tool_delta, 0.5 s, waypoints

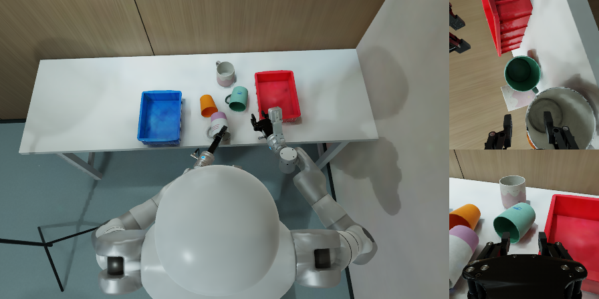R 137 1050 554, -33 34 88, 94 1 34, 37. L -10 1103 506, 41 25 87, -23 96 -16, 39. Camera 1184, 0 93 36, 100 0 0

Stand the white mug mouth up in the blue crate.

R501500499500500500501 L496499514499499500481
